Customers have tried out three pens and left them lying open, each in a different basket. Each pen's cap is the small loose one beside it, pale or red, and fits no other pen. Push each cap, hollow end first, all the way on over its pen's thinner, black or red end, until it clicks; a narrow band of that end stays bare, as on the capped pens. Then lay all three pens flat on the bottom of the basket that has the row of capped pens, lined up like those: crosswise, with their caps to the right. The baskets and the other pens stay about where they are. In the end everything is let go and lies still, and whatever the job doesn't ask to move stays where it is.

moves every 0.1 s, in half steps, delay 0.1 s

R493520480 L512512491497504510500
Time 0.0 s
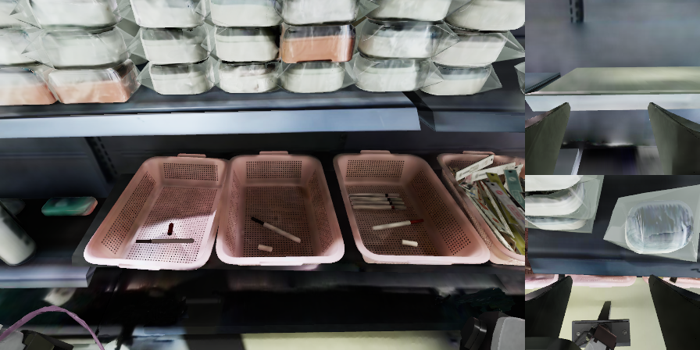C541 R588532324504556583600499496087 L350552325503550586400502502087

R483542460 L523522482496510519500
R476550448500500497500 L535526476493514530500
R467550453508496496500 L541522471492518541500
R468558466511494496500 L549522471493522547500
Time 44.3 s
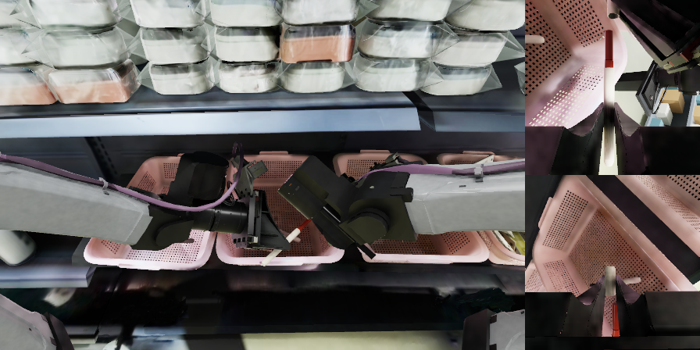C541 R525604346521556581558559444011 L510603324586548517550427453010

R505510496
R507510498
R507510498
R507510498
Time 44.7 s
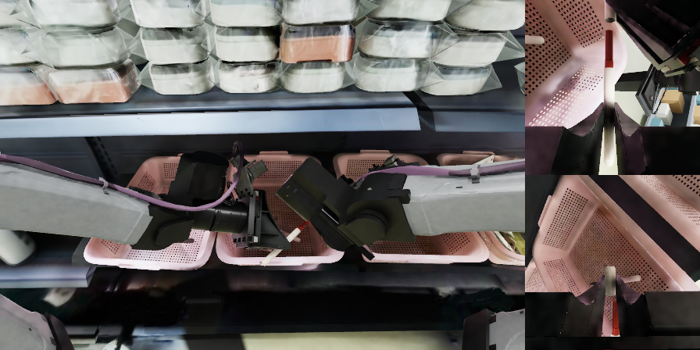C541 R524604346521556580558559444011 L511603324586548517550427453010

R507508498
R504506498
R504504498
R503504500
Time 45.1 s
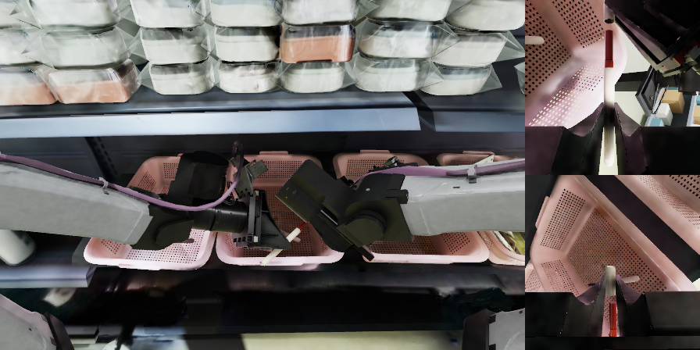C541 R525605345522556580557559443011 L511603324586548517550427453010

hold
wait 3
R497498498
R494498495500498500490
R488498493499496502490
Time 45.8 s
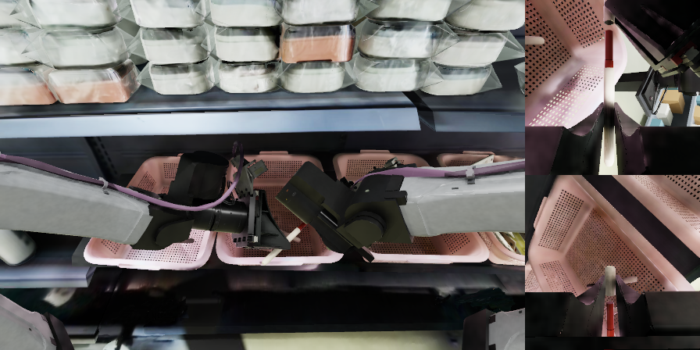C541 R525605345522556580558558443011 L511603324586548517550427453010

R484496491500494503490
R486496492
R486496492499494502490
R486496489
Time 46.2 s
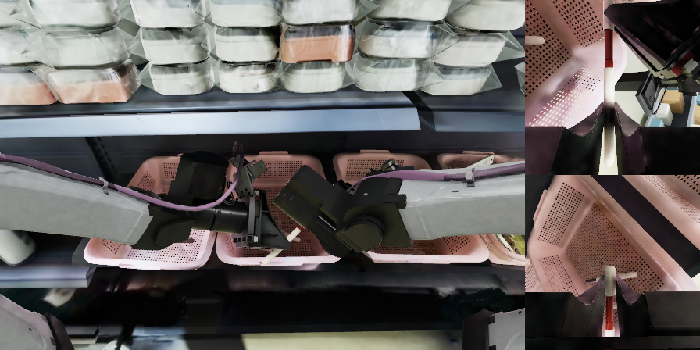C541 R523605344520556580559558444011 L511603324586548517550427453010

R487496490
R489496494
R493494500
R493494500
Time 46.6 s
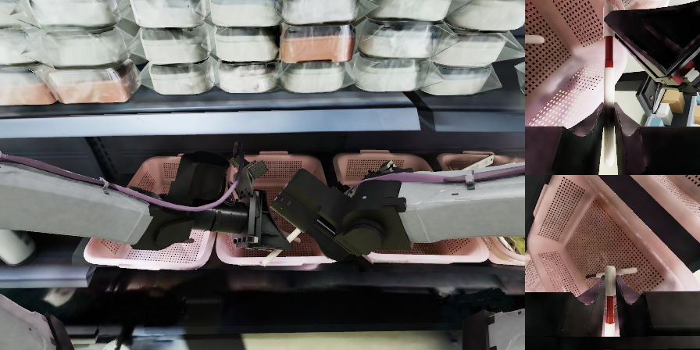C541 R522605342519556580560558445011 L511603324586548517550427453010

R493494502
R493494502
R493494502
R493494502
R493494502
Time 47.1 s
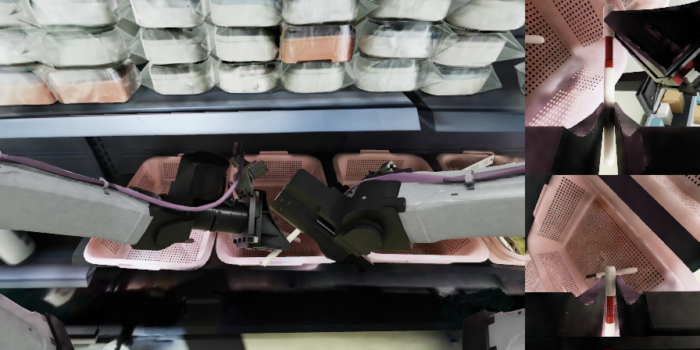C541 R522605342519556580560558445011 L511603324586548517550427453010

R494494501
R494496501
R496496499
R497496500
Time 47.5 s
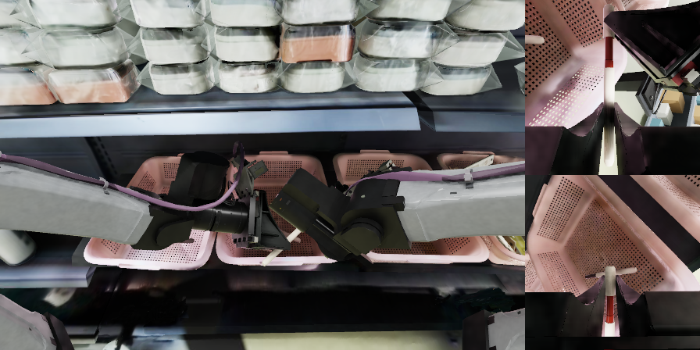C541 R522605342519557580560558445011 L511603324586548517550427453010

R497496500
R497496500
R497496500
R497496500
R499496502
R499496502
R499496502
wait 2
R495498496 L505500506
R492498491502506501490 L510498513
R490500487502508501490 L515498516
R482504484502510504490 L517502517
R457514471492500514490 L515488536507490498490
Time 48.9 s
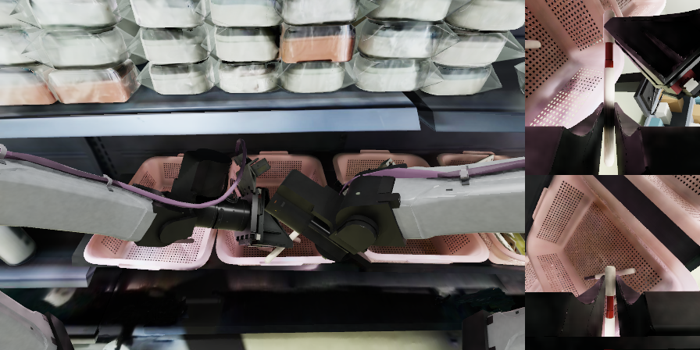C541 R522605341523556580560556443011 L512602325587547516549427453010

R443520463485492521490 L512474554515482493490
R432526454478484526490 L513460570522476491490
R414534441469476532490 L515446588526468489490
R415536440467476531490 L511448586524468491490
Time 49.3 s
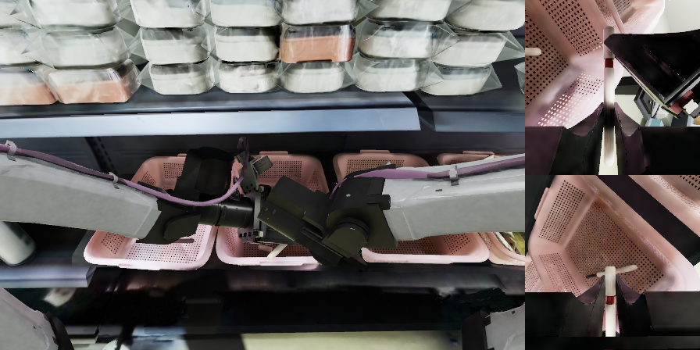C541 R521604341524555580559557443011 L513602326587546518548427452010

R417536441467476531490 L511450583524470491490
R433530453474482525490 L508462563518476493490
R449526462477486521490 L506472549512480497490
R457524471481488519490 L504480538510484497490
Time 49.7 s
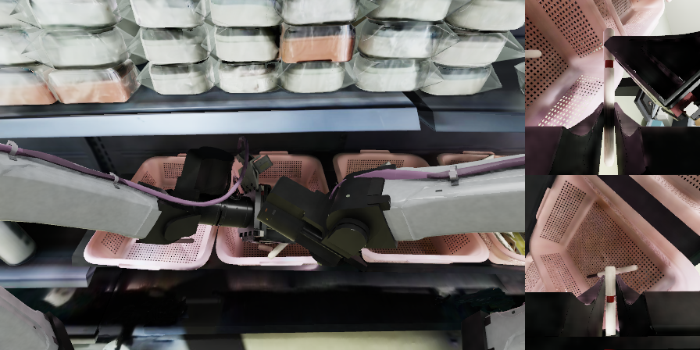C541 R521604341524554580559558444011 L513602326587546518548427452011

R457524471481490519490 L504480538510484497490
R463520475485492517490 L503486530506488499490
R470518480488494513490 L502490521503490500490
R476516485489494512490 L501494518503492500490
R480516487492496511490 L500498513502494501490
R484514491493498510490 L500500507499494502490
R490512493494498508490 L500504503498496503490
R494512495495500506490 L498506499496498502490
R495512496496500505490 L497508498
R495510496498500506490 L498508499
R495510496498500506490 L497508498
R495510496498500506490 L497508500
R495510496498500506490 L497508500
R495510496498500506490 L497508500
R495510496496500505490 L497508500
R495510496496500505490 L496508499
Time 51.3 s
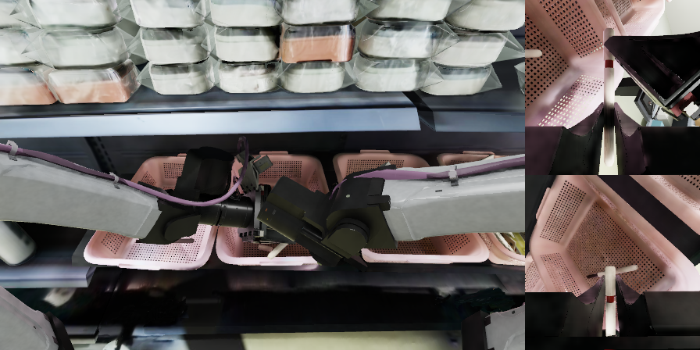C541 R521604341524554581559558444011 L513602327587546518548427452011

R495510496496500505490 L496508499
R495510496 L496508499
R498508496 L498506499
R500506497 L498504499
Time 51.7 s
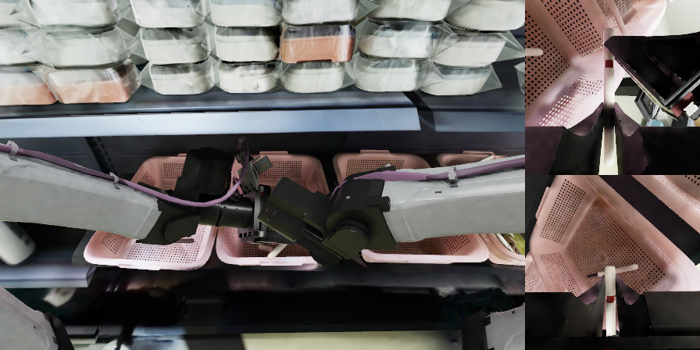C541 R521604341523555580559558444011 L513602326587546518549427453011

R500504497 L497504500
hold
hold
hold
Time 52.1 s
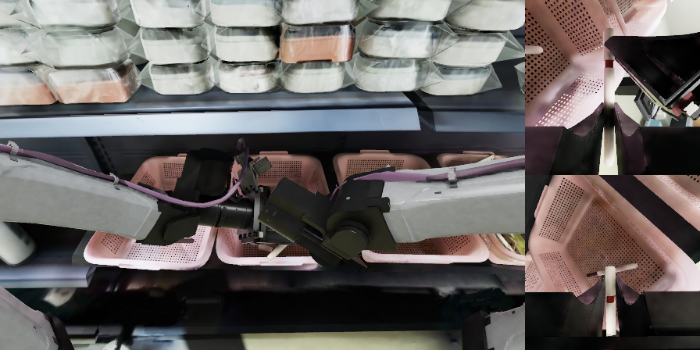C541 R521605340523555580558558443011 L513603326587547518549426453011

hold
R502498501 L500500503500500500516
R500496503 L502498504501498498516
R502496504 L490492500501500498513
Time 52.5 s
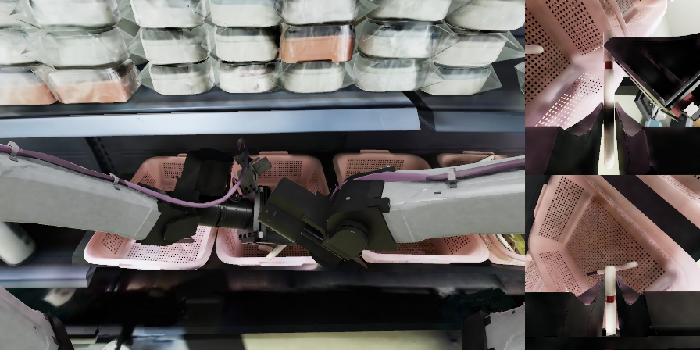C541 R519606340520558579555560442011 L513603327586547519550427454025

R512490507504500491490 L479488495
R514488508507500488490 L458476486
R516486509507500488490 L437464481
R527480530513510490490 L426468493514512495500
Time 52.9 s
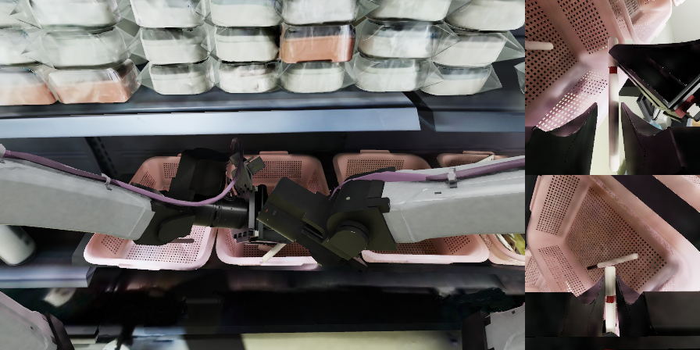C541 R518606339519560578554560441011 L508602327585549521553427457025

R539472551518520493490 L423482503524520495500
R544468565521526495490 L422504507528526499500
R554474568521530498490 L422506502530530503500
R564484565520532497490 L423496500535532503500
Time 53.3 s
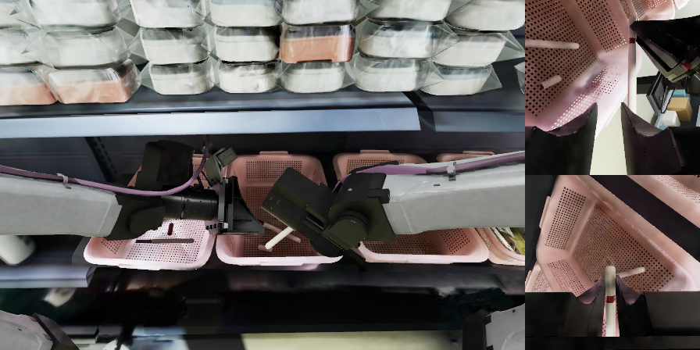C541 R523603347526555579547565440011 L494602332584548524553431450025

R573492559520532497490 L424484501539532501500
R587500547516532495490 L429480502542530501500
R602510533512532491490 L432478502543528502500
R608512525510532490490 L438474504544526500500
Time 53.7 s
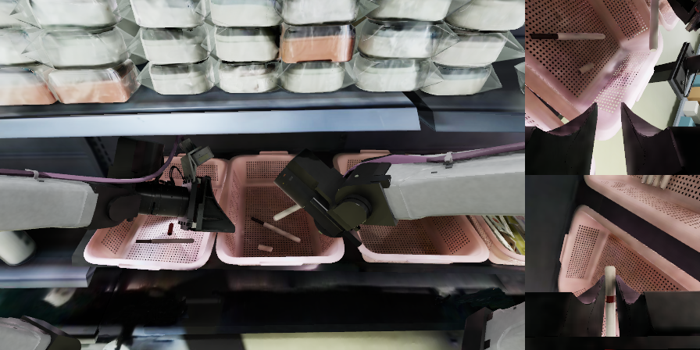C541 R533602356537550579534571439011 L480603335583550525553441439025

R607504524512532494490 L444476506546526504500
R608500522512534497490 L449480505547524507500
R606500518510532497490 L456480510547522507500
R607504514508532499490 L460482513548520508500
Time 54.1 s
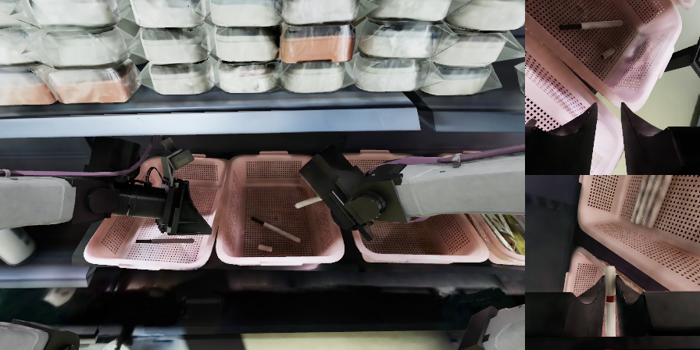C541 R547603362548547574522576438011 L469605336581552528553455428025

R606506511507530500490 L463490513545520513500
R604510507504528501490 L466496509541520515500
R601514498497522500490 L466502512539520519500
R600516489494518501490 L467506515538518523500
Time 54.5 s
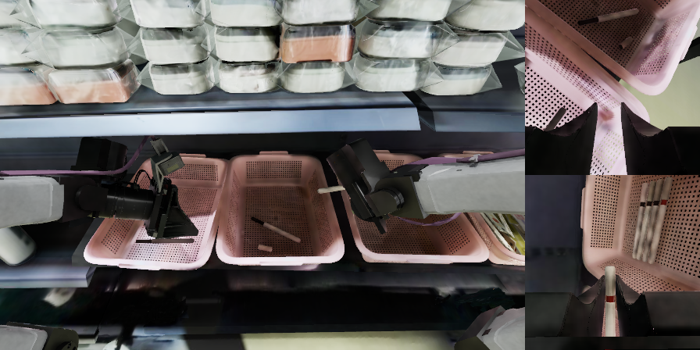C541 R563603366557545568507580441011 L463608336578555531552471420025

R596518484493516500490 L467506518535516523500
R594522480490512497490 L469506522534516525500
R592528476485510497490 L469506522531516525500
R590532472481510496490 L472506521528518526500
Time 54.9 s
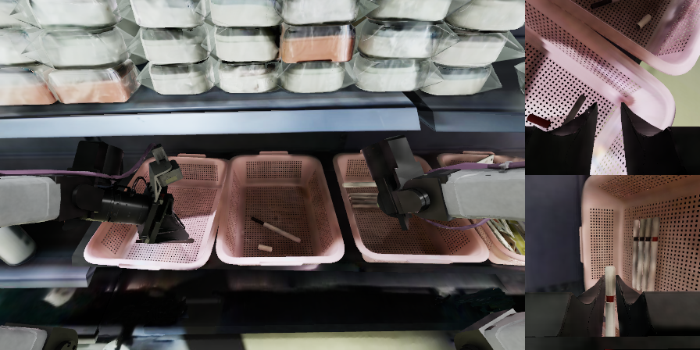C541 R578604365562547562497581441011 L457613337571562534550488414025

R576550481472508494490 L472504524530518527500
R565568493465508494490 L473504527531518528500
R551572498463506493490 L477500525528518526500
R530574510464504491490 L478500523527516525500
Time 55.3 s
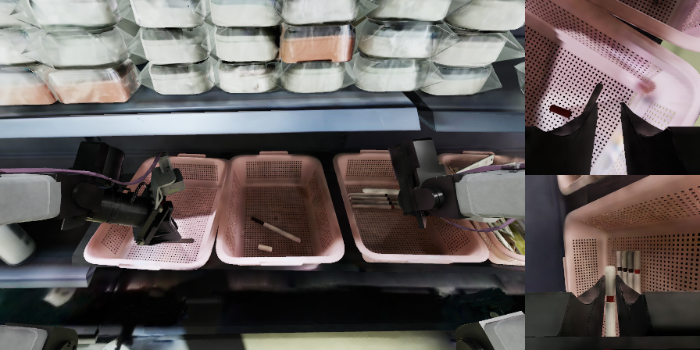C541 R590614363566555550494571430011 L452616339563568537545506411025

R514564528469502492490 L481498523528518523500
R509566532469502492490 L483498523528518523500
R511562518479502492490 L478502523530520527500
R514558505488502493490 L470506527531520533500
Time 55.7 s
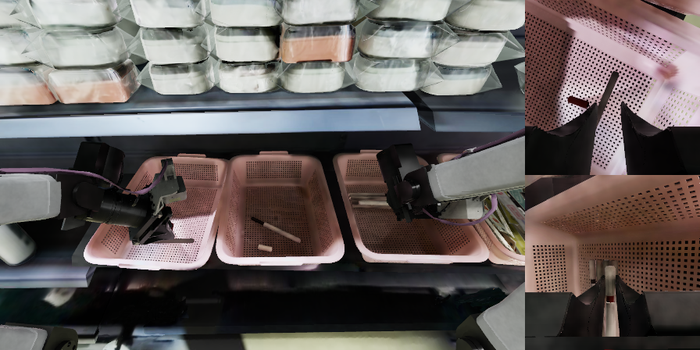C541 R590626368568561542495561421011 L448618343556572541539522410025

R514544498494502495490 L456516522524522538500
R515540486492502494490 L448526516518524543500
R517530480490502493490 L440534508504528545500
R517526477488504493490 L433532503497528545500
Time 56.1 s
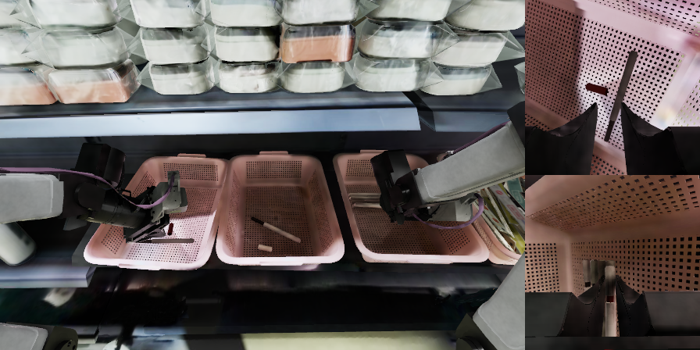C541 R589630371567560543494562422011 L440623344543580541524534409025

R517520477488504493514 L434522508492532541500
R517516480490502493507 L437512511490534537500
R516514482490502493500 L460502513495526524500
R516514482490502493500 L481494516504520511500
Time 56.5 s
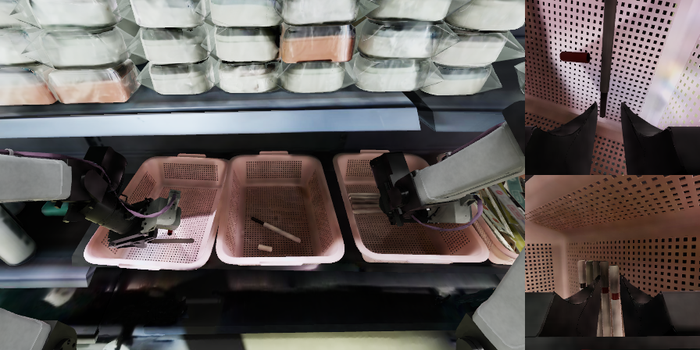C541 R589630370567560543494562422018 L429628342529592527506527404025

R509506477490502493500 L497488515506512502500
R501496476492502494500 L502490511504508498500
R504472488 L504490511504506495500
R510450500 L506490509502506494500
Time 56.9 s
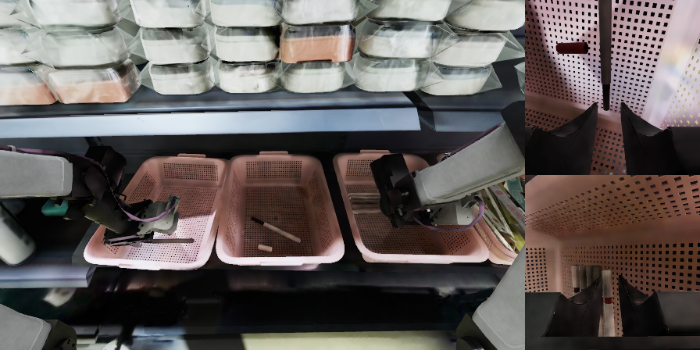C541 R591632367570561538495557418017 L428628343527592528501529404025

R494442518504486491500 L507492508502504494500
R475440537509472482500 L509494504500504493500
R465444537506462472500 L510498500499502494500
R460456517497458463500 L507498500
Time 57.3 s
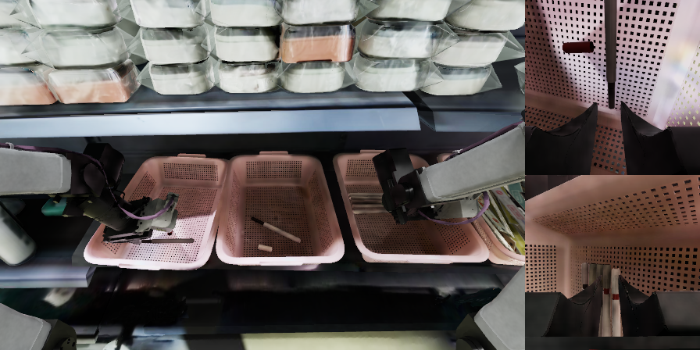C541 R589625370569555547506561421017 L428627344529591528500529404025

R461460506491458458500 L503500500
R462458501489458457500 L503500500
R464458501491460458500
R467462498491464461500
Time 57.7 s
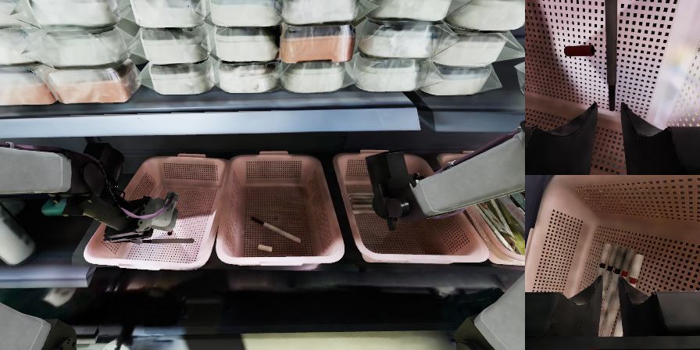C541 R582621372566543562533557425017 L429627344530591528500529404025

R471470496489470464500
R481478496491480476500
R484478498494484481500
R483476500499484484500
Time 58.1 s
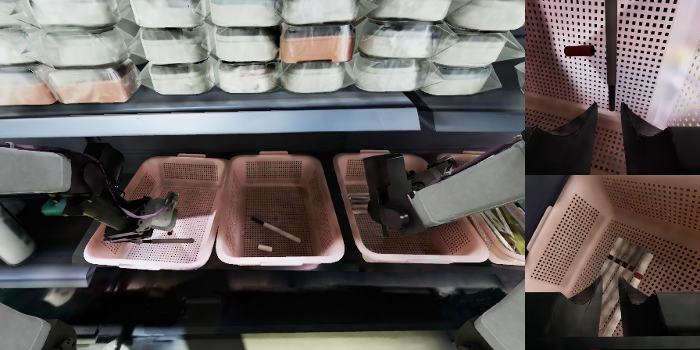C541 R579619371564537567549548427017 L429627344530591528500529404025

R478474499499484484500
R478474499499484484500
R477474501501484486500
R478474499501484486500
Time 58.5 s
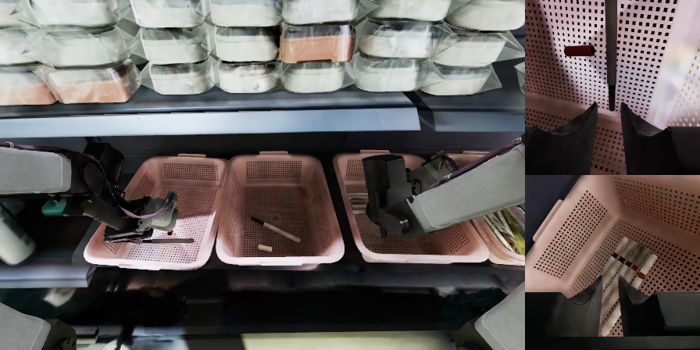C541 R577618371562533572557544431017 L429627344530591528500529404025

R484480498500488490500
R488482499500492493500
R490482500502494497500
R490482500504496501500
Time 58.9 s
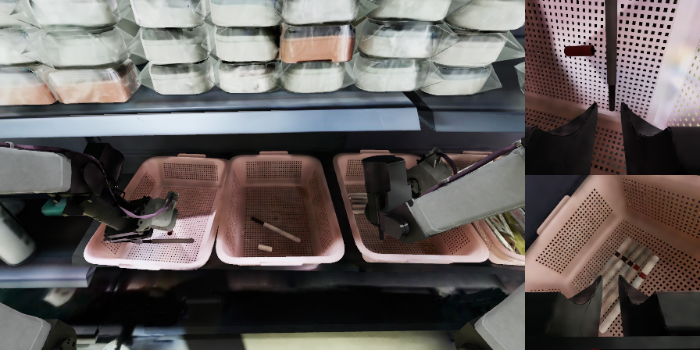C541 R576617371561532573561540432017 L429627344530591528500529404025

R489482502504496501500
R489484502506496502500
R492488501
R496494499
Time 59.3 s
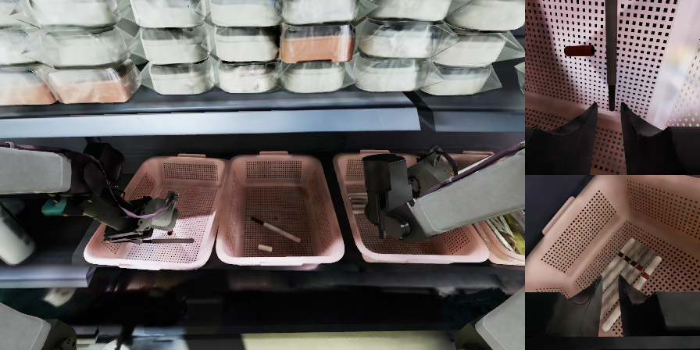C541 R575616371560531574562541433017 L429627344530591528500529404025

R497496500
hold
hold
hold
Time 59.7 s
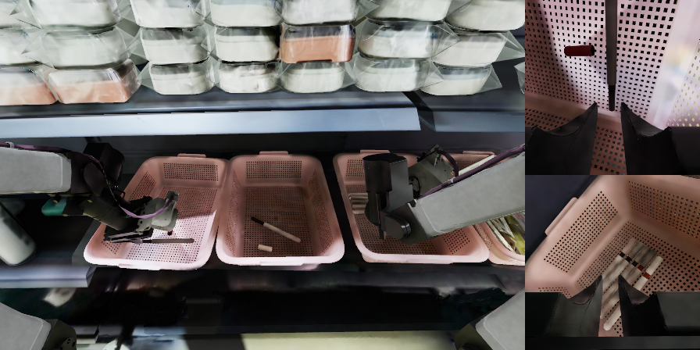C541 R575615371559530575562542434017 L429627344530591528500529404025

R482490494500486490505 L493516502496500499500
R466480489498474479505 L488532503490498500500
R456478482494466468508 L488536503490498500500
R454480481490464463506 L492530504
R455486480490464460509 L496514509
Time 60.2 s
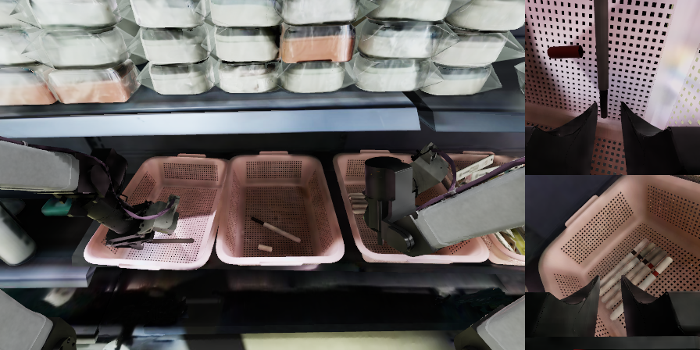C541 R568610368551522583575537445027 L428631344530593523501523403026

R455486480491462458506 L495512504
R455490480490462456509 L496512499
R453490480490462456506 L497512498
R450492480492460454500 L494512498
